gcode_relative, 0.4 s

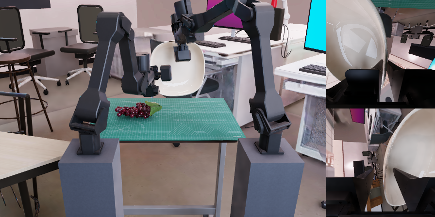R 506 -11 307, 91 16 -38, -37 -9 -93, 45. L 483 93 196, 99 -17 -1, 17 98 -11, 4. Camera -744 51 509, 93 0 -37, 0 -100 0

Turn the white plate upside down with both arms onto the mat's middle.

T1 G91 G1 X0.0 Y0.2 Z1.0 A-0.1 B0.1 C-0.2 S0.4
T2 G91 G1 X0.0 Y0.0 Z0.0 A0.0 B0.0 C0.0 S0.0
